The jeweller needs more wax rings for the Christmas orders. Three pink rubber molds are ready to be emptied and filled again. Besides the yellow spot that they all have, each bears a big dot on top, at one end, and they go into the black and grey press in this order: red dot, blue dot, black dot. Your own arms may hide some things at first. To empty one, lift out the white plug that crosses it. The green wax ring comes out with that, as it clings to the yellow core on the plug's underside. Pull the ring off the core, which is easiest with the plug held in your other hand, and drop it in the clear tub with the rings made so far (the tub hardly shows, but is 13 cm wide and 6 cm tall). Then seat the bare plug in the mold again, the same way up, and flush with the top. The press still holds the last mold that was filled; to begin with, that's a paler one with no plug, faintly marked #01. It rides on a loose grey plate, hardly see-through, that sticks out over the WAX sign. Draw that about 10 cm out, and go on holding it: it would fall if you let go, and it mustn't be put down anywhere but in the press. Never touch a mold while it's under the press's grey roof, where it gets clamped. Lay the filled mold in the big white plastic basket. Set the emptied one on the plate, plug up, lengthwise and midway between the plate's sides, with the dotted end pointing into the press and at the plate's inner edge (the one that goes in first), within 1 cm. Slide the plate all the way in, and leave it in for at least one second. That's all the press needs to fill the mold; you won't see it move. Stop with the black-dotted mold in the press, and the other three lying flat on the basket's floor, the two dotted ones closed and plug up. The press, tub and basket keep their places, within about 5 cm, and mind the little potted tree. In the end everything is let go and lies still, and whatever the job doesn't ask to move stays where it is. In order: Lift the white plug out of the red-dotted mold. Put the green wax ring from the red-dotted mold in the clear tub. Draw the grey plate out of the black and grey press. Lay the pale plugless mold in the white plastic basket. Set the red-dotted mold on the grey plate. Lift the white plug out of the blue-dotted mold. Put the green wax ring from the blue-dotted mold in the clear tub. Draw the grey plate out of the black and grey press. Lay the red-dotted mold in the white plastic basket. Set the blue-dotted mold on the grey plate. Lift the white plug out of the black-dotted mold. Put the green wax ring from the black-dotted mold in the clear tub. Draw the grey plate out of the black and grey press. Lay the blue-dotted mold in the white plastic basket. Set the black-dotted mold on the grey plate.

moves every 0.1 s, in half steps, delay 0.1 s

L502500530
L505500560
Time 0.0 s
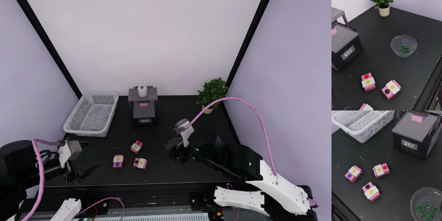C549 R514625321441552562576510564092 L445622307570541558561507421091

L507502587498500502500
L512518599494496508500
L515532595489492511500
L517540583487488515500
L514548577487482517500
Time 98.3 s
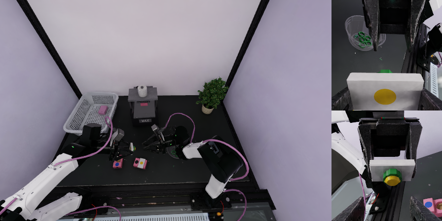C549 R480661331404495471472546584039 L467661329592538512530454416053

R500506500 L504492498502504496490
R500506500 L502492498502502496490
R500506500 L504490498502502496490
R500506500 L502492498502502496490
R500506500 L502492498502502496490
R500506500 L504492498502504496490
R500504500 L504492498502504496490
L502492498502502496490
L502492498502502496490
R486500497 L504492498502504496490
R474498495 L504492498502502496490
R464498494 L504492498502502496490
R462496498 L502490498502502496490
R469492508 L502492498502504496490
R471488510504506500500 L504492498502504496490
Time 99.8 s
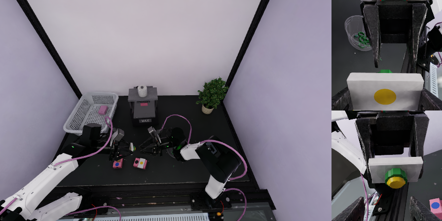C549 R475662328405495470472549582039 L467661329592538512530454416053

R475488511506506502500 L504490498502504496490
R475490509506504502500 L504492498502504496490
R476488507508502502500 L502492498
R476488507506502502500 L504492498
R476486507506502502500 L502492498
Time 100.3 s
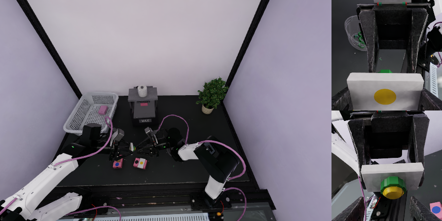C549 R471662327404496471473549583039 L467661329592538512530454416053

R480488507506502502500 L504492498502504496490
R485488509506502502500 L504492498
R491488510506502502500 L504492498502504496490
R493488510508502502500 L502492498
R493486510508502502500 L502492498
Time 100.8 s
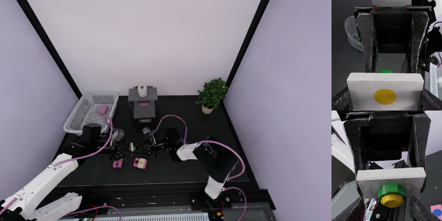C549 R470662327404496472473550583039 L467661329592538512530454416053

R493486510508502502500 L502492498
R494484508508500502500 L504492498
R494484508508500504500 L504492498502504496490
R494482508508500504500 L504492498
R494482506508500504500 L502492500
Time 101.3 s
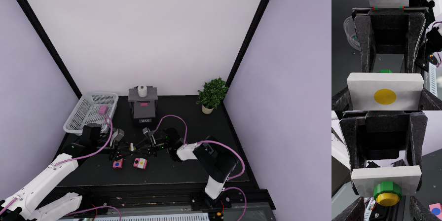C549 R470663327404497472474550583039 L468661329592537512529454416053

R494482506508500504500 L502492500
R494482508508500504500 L502492500
R494482508508500504500 L502494500
R494482508508500504500 L502494500
R494482506508500504500 L502494500
R494482506508500504500 L502494500
R496484506506500504500 L502494500
R498488504 L502494500
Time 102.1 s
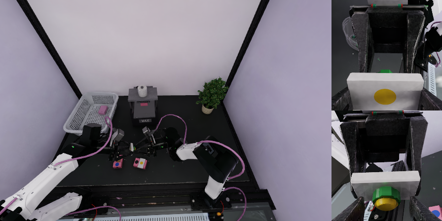C549 R469662328404496472474549583039 L468661329592537511529454416053

R498490504 L502494500
R498490504 L502494500
R498490504 L502494502
R498490504 L502494502
R498490504 L502494502
R498490504 L502494502
R498492504 L502496502
R500494502 L500496502
L500496502
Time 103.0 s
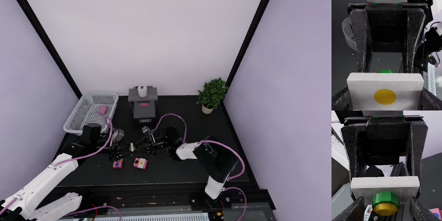C549 R469661328404496472473548584039 L468660329592536511528454416053

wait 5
R500498500502500500495 L502498502502500500505
R500498500502500500495
R500498500502500500490
R500498500500500500490
R500498500500500500490
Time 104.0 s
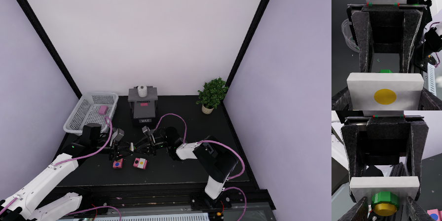C549 R469661328404496472473546584028 L468660329593536511528454416053

R500498500500500500490
R500498500500500500490
R500498500498500500490
R500500500498500500490
R500500500498500500495
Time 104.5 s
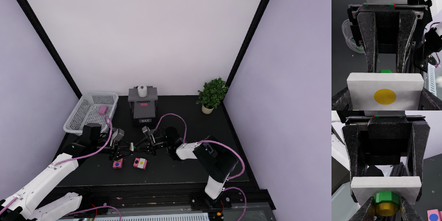C549 R469661328404495472473546584021 L468660329593536511528454415053

R500500500498500500495
R510504503498500498495
R518508503498500498505
R526512503
R534514502
R550522505492508492500 L478500501494490508500
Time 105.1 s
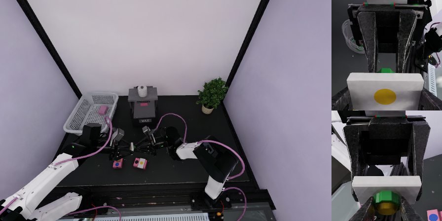C549 R470661328404495471472545585021 L468660329593536511528455415053

R562530505489516483500 L456502500485482517500
R568532506481524473500 L444510501478474527500
R568528506480530467500 L438522504476468535500
R566538510476534461500 L442544501472466538500
R565560516469538454500 L444558501468464542500
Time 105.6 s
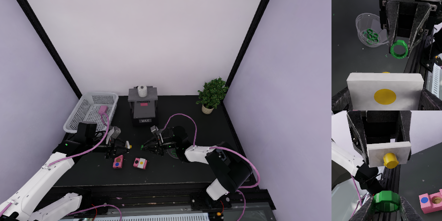C549 R481660330401503484487550586021 L461660330586547519543452423053

R565578518463538450500 L446562503468462542500
R567588518461538448500 L446558505468460542500
R567590516461538450500 L448558507468458542500
R569582516463538450500 L449560509466458542500
R567572516465538452500 L453564509466458542500
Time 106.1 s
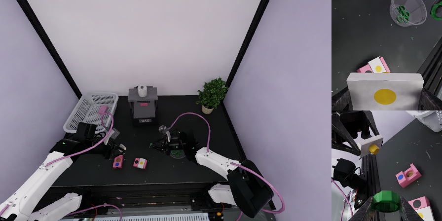C549 R491669335404526505520562576021 L453668332568569526568455442053

R567564518467538454500 L456564508466458542500
R567552520471538454500 L456564508468458542500
R567550520470538456500 L456562508468456542500
R567550520470538456500 L455560510470456542500
R569548518472538456500 L456560508469456544500
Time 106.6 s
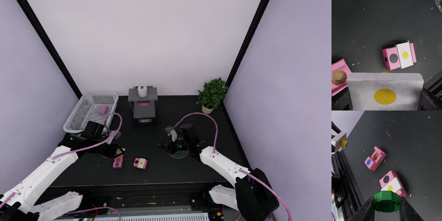C549 R501677341416551519551563558021 L448678333545586523586464465053

R569548518472538456500 L456560508471456544500
R569548518470540456500 L456558506471456544500
R569550518470542458500 L456558506471456544500
R571556518466542458500 L456556504471456544500
R571558516466544458500 L462568502476460541500
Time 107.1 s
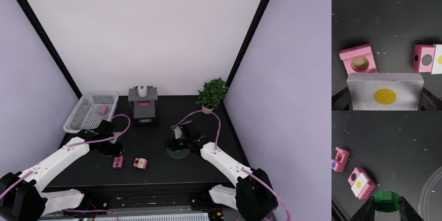C549 R511683346435571528575553538021 L444689335520597513598481490053

R571556516466544458500 L464580496480464537500
R567554514468544458500 L470562492486474527500
R567554512468544458500 L474542493493482520500
R564556508470544458500 L478522491497488514500
R558554503472542460500 L481516489497492512500
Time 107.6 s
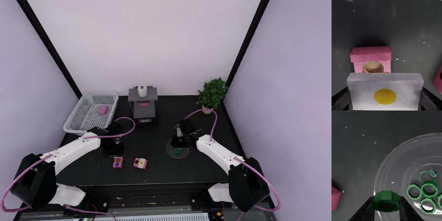C549 R520692351461588528592537513021 L442696337508599508600492504053

R548546497478536469500 L481516485495494512500
R537540492481528475500 L481516483495496512500
R525534487485522481500 L481516483495496510500
R517530487487518485500 L481516483493496510500
R515526487489516487500 L481516483493496510500
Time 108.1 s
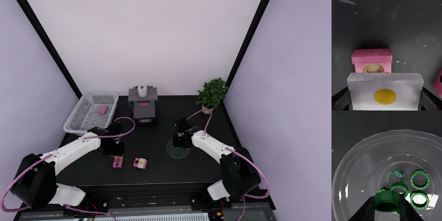C549 R525699352477594525597524496021 L442696337507599508600492504053

R513524489489514487500 L481516483493496510500
R513522489491512489500 L481516483493496510500
R511522489491512489500 L481516483493496510500
R511518489490512491500 L483516483493498510500
R509514488492510492500 L485512485496498508500
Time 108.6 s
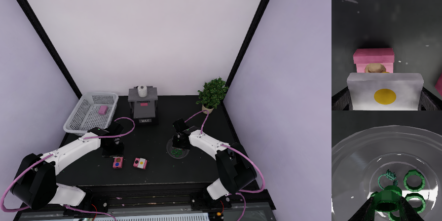C549 R526703352483596523598519491021 L441697336505600508600494505053

R507508488494508494500 L491508489496498506500
R507504488494506496500 L494504492
R505502490496506496500 L494502494
R507502490496504498500 L496502494
R507502490496504498500 L496502494
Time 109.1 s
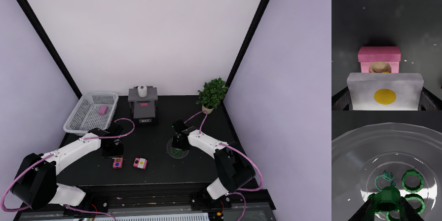C549 R526703352485596523598518489022 L440698335504600507600496506053

R505502490494504498500 L496502494
R505502490494504498500 L496502494
R505502490496504498500 L496502494
R507502488494504498500 L496502494
R507504488494504498500 L498502496
R507504488494504498500
R507504488494504498500
R507504488494504498500
R507504488494504498519 L498508498
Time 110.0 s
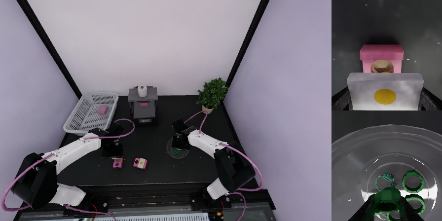C549 R526703352485596523598518489022 L440698335503600506600497506053

R507504488494504498519 L498516498
R507504488494504498515 L498522498
R505502490 L500524502
R504502492 L502522506
R502500496 L503520510
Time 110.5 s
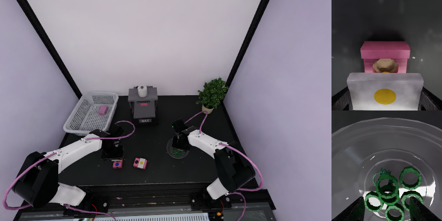C549 R527704351486597521598517487039 L439702333502600504600498506053

R498470498502502504500 L503512510506500498500
R494440500506504508500 L503506510
R494434502505504510500 L503502510
R481430509513510523500 L504500508
R469438512516514533500 L504502506
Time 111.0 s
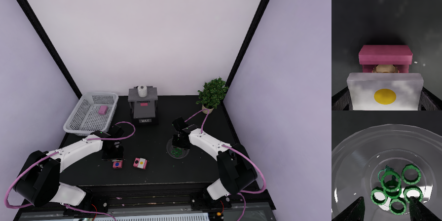C549 R526697353483595525597521486039 L439703334502600505600498506053

R457450516518516541500 L504500506
R447452523521518547500 L504500506
R440458529523518549500 L504500506
R438462531523518551500 L504500506
R434462536525518553500 L504500506
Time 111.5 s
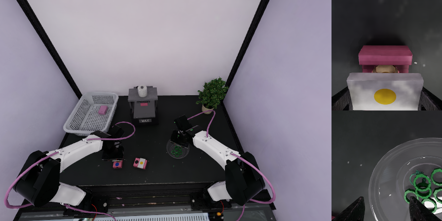C549 R519689356467587537588543478039 L439703334502600505600498507053

R430460538529518556500 L504500506
R428456542531518556525 L504500506
R425452544533518556525 L502500506
R425446548533518558517
R427446550533520558500
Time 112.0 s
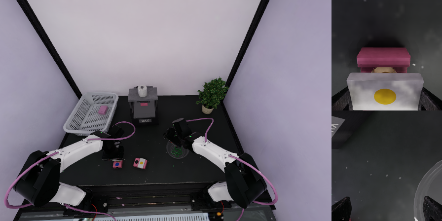C549 R508686362451570552570567475063 L439703334502600506600497506053

R431452550533520556500
R435458552533522556500
R437460553533522554500
R441452553535524556500
R441446555537524556500
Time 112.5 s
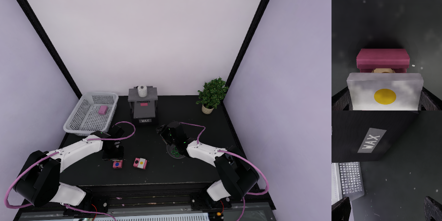C549 R496684370442548566546586478063 L440703334502600506600497506053

R445442553537524558500
R449442553537524558500
R453440551539524560500
R455432556541524560500
R457422558543524562500
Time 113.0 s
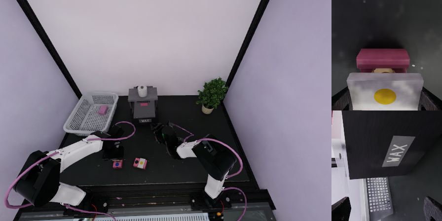C549 R486686379443525578521596485063 L440703334502600506600497506053

R460412562537518552500
R469412554532514540500
R477422545522508527500
R482438535519504519500
R486460527513502511500
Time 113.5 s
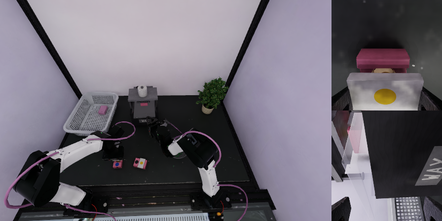C549 R478678389446504584502600496063 L440703334502600506600497506053

R489476521510502507500
R491478518508502506500
R491478518508500506500
R493482518506500504500
R493486520506500502500
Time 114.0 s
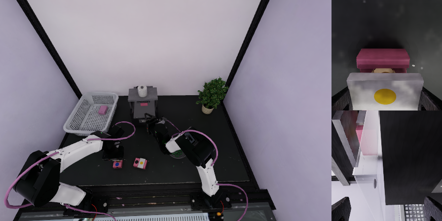C549 R476676392446501584499600498063 L440703334502600506600497506053

R497488516
R501490512
R506492506
R506492506
R506490506
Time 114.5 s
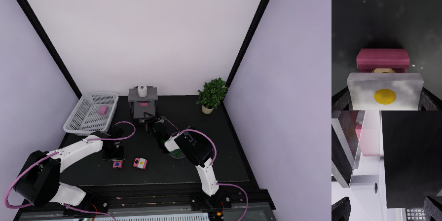C549 R475676393446501584499600498063 L440703334502600506600497506053

R506490506
R506490506
R506490506
R506490506
R506490506
R502490504
R500488500
R496488498
R496488498
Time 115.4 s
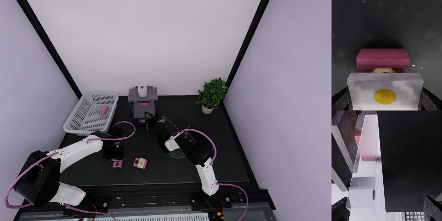C549 R476676394447501585499600498063 L440703334502600506600497506053

R496488498
R496488498 L500506498498500500500
R496488498 L498512496494502502500
R498488498 L498518494492502504500
R498492498 L498522492490502503500
R498494498 L499524490488502505500
R498498498 L497526490488500505500
L497526490488500505500
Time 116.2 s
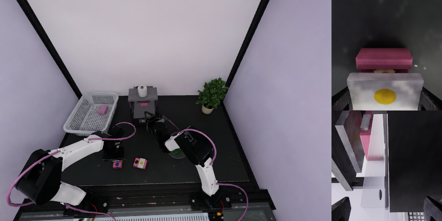C549 R476675394447499585498600500063 L439705334501600503600499506053

L496526492488500505500
L496522492490500503500
L496516494492500504500
L498512496494500502500
L498510494494500502500
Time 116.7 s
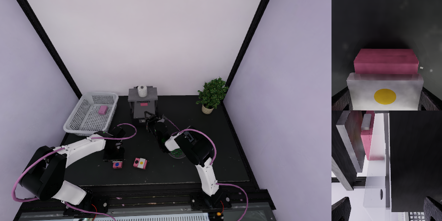C549 R475675394447499585498600500063 L439707333500600501600500506053

L498510494494500502500
L500510494494500502500
L500510494494500502500
L500510494494500502500
L498510494494500502500
L498510494494500502500
L498510496
L500508496
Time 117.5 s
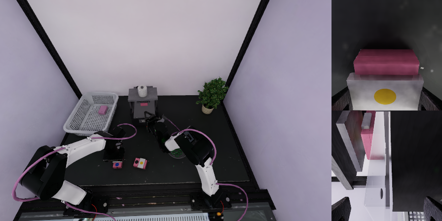C549 R475675394447499585499600500063 L439707333499600500600500506053

L500508496
L500508496
L500506496
L500506496
L500508496
L500506496
L500506496
L500506496
L498506496
L498506496496518502500
L500504496496534502500
L500504496496566502500
L500504498496592502500
L498504498496612500500
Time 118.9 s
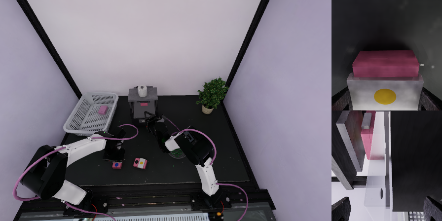C549 R475675394447499585499600500063 L439708333499600500599501484053

L500502498498622500500
L500502498498628500500
L500502498498630500500
L498502498498632502500
L500502498498632502500
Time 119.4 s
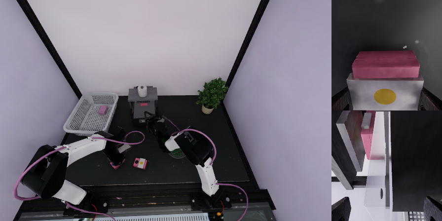C549 R475675394447499585499600500063 L439708333499600499564500423053

L500502498498634502500
L498502498498632500500
L500502498498632500500
L500502498496632500500
L502502496496634500500
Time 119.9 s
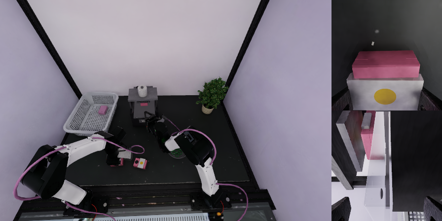C549 R475675394447499585499600500063 L439708333499600499494499400053

L500502498496634500500
L502502498498598500500
L502502500498564500500
L502502500498534500500
L500502500498518500500
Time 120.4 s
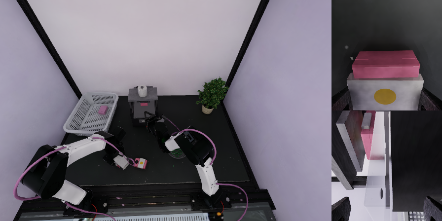C549 R475675394447499585499600500063 L439708333499600499444499417053

L502502498498510500500
hold
hold
hold
R500500500500500500492 L500502498498500500528
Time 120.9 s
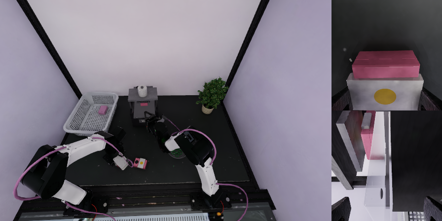C549 R475675394447499584499600500063 L439708333499600499441499420053

R500500500500500500492 L500502498498500500528
R500500500500500500484 L500502498498500500520
R500500500500500500484
R500500500500500500484
R500500500500500500484
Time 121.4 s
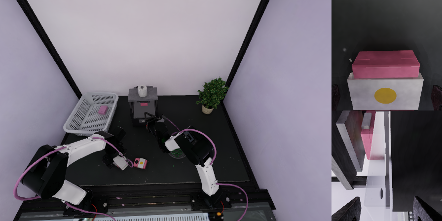C549 R475675394447499584499600500041 L439708333499600499440499420080

R500500500500500500484
R500500500500500500484
R500500500500500500484
R500500500500500500485
R500500500500500500488
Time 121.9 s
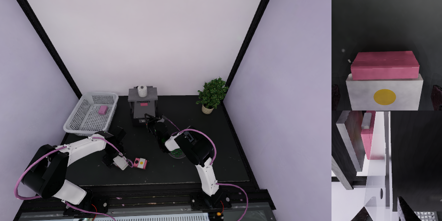C549 R475675394447499584499600500012 L439708333499600499440499420080

R500500500500500500491
R500502500498500500493
R500502500498500500495
R500502500498500500495
R501502488 L502470500500498498500
R501502478 L502440500500494498500
